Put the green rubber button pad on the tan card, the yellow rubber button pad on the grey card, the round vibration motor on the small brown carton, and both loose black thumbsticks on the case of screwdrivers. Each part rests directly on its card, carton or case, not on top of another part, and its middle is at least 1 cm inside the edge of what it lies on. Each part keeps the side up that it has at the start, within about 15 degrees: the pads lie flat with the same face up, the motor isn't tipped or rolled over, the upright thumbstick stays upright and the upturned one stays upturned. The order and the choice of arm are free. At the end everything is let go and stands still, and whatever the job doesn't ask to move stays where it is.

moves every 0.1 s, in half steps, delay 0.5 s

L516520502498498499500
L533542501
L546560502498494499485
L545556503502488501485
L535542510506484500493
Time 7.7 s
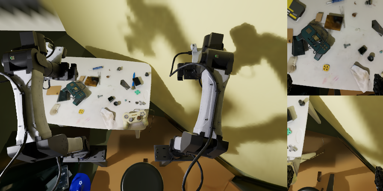C561 R551637356497588548600502501094 L418635354502588548600498500094

L533544514508480501483
L535548515506478500483
L536548513506480500491
L533548516506478500484
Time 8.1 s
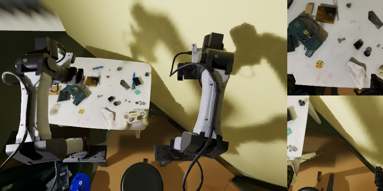C561 R551637356497588548600502501094 L425645353505590542600496497083

L533550516506476500484
L533548516506478500492
L534552517506478500492
L534556518506476500492
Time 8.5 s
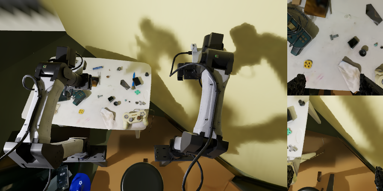C561 R551637356497588548600502501094 L433655353504592539600495500063

L534560518504478501500
L534564518502478501500
L534568518502478501500
L532564518502478501500
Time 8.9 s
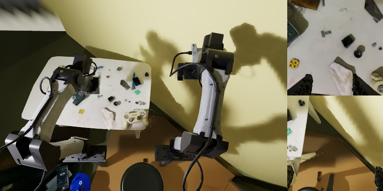C561 R551637356497588548600502501094 L440666353503593537600495505045

L534566518504478501500
L531566520504480501500
L530564517504482501500
L517544517506484502500
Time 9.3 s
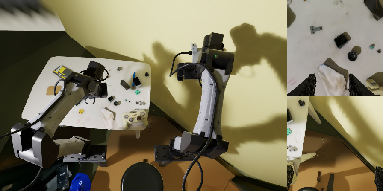C561 R551637356497588548600502501094 L447677353501594535599494511040

L514534515506486502500
L510530514508488503500
L509536512505490504500
L504534506502490505500
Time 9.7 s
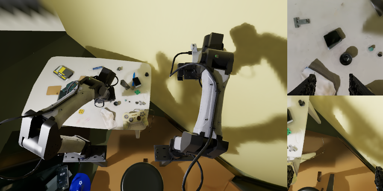C561 R551637356497588548600502501094 L454688353500595532598494517040

L504528508502490505500
L502522507502492505500
L500522506502492505500
L497522503502494507500
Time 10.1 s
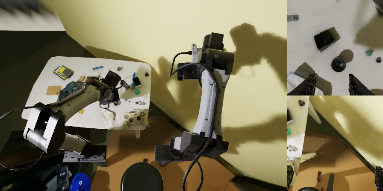C561 R551637356497588548600502501094 L458694355500594533597493521040

L497522503502494507500
L497520501502494507500
L493514502502494507500
L491510501502494507500
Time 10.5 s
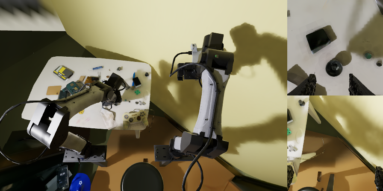C561 R551637356497588548600502501094 L460698355500595533597492523040

L489506500502496507500
L489506500502496507500
L487508500501496509500
L488508498501496509500
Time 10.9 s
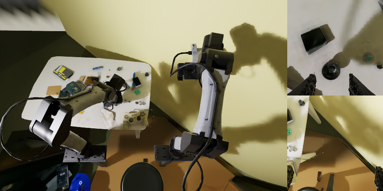C561 R551637356497588548600502501094 L461701355499595532597492524040

L490506499500496506500
L492504497
L496502501
hold
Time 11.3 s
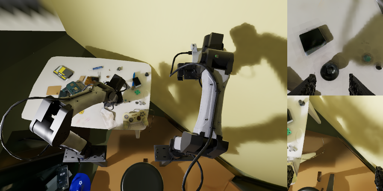C561 R551637356497588548600502501094 L461701356499594533597492525040

hold
hold
hold
hold
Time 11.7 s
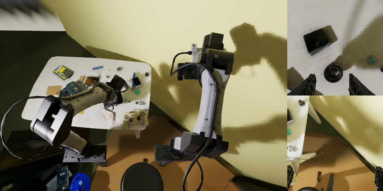C561 R551637356497588548600502501094 L460702356496594533596494526040

L503510497497502501500
L506520496492502504500
L508524496492502504500
L509522499493500502500
L509514505496500501500
L508510507
L510508508498500499500
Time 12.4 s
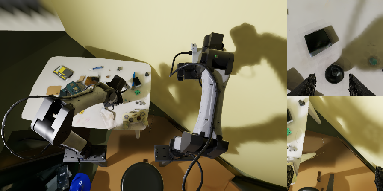C561 R551637356497588548600502501094 L460703356495594533596496526040

L511504510498500499500
L511506510
L512498513
L514490515
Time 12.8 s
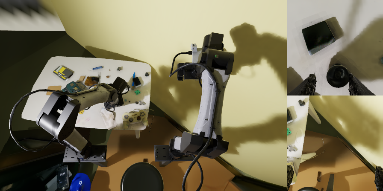C561 R551637356497588548600502501094 L459708354492596527596500526040

L514488515504502495495
L514486515504502495495
L514488515504502495494
L512488513503502497494
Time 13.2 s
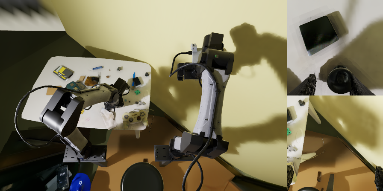C561 R551637356497588548600502501094 L459711353490597524596503527040

L508494507501500496494
L504498501499500497494
L503500497498502499494
L503502497498502499494
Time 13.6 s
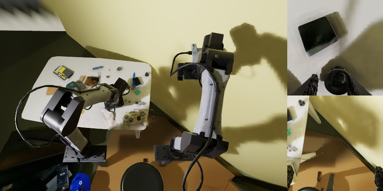C561 R551637356497588548600502501094 L459710354491597524596503527034

L503502497498500499494
L503502497498500499494
L501502496498500499494
L501502496498500499495
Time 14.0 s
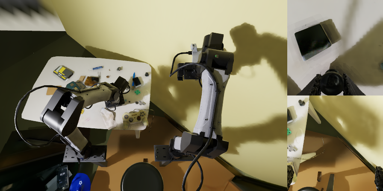C561 R551637356497588548600502501094 L460709355492596526596501527025

L501502496498500499495
L501500496498500499507
hold
hold
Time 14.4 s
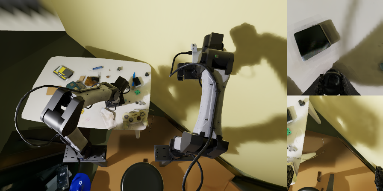C561 R551637356497588548600502501094 L461709356492596526596501527020

hold
hold
hold
L498484499505500498500
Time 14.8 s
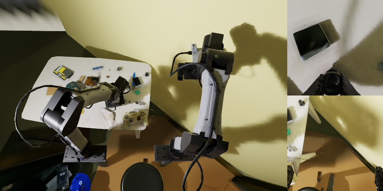C561 R551637356497588548600502501094 L461709356492596526596501526020

L500466500513500494500
L499448502518500492500
L497434501523500489500
L491432497522500491500
L486436493522498493500
L470424502525498494500
L454412511529498496500
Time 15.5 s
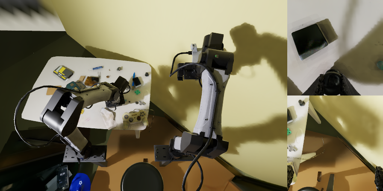C561 R551637356497588548600502501094 L462707356494596528597499526020

L430424524527498501500
L413444535520498509500
L413466537512500513500
L418478539507504515500
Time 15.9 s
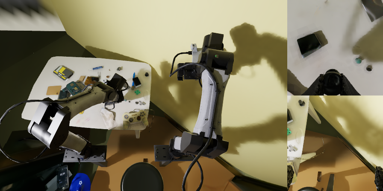C561 R551637356497588548600502501094 L463696357501592539596488525020

L423478545506508513500
L425478550504508512500
L426484552502510513500
L426490552500510513500
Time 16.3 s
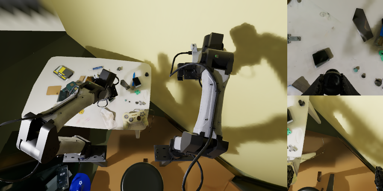C561 R551637356497588548600502501094 L454685361502587550595483527020

L427490550498510512500
L426490552499510510500
L424490552499510510500
L426492548497510509500
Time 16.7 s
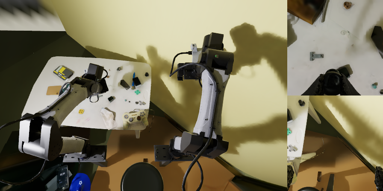C561 R551637356497588548600502501094 L441684368496587550595488528020

L426492548497510509500
L424492547495510507500
L425492543495510507500
L423494543495508507500
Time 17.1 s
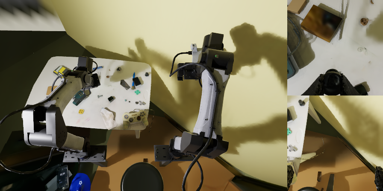C561 R551637356497588548600502501094 L429684376492588547596493529020

L425494543496508505500
L426496541496508505500
L421496542494508504500
L422498540494508504500
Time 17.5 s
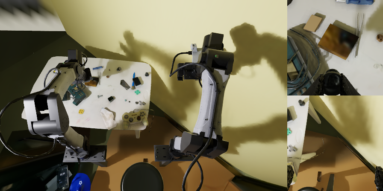C561 R551637356497588548600502501094 L417683384490589545596497528020

L425498539495508502500
L423502536495508502500
L423506536493508502500
L423508536493508502500
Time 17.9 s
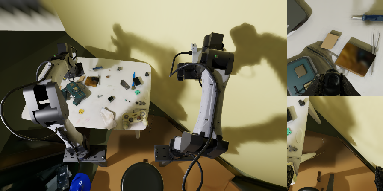C561 R551637356497588548600502501094 L405683392489590543596499528020

L427520533492508499500
L428528529488506498500
L430534528488506498500
L445552518484506497500
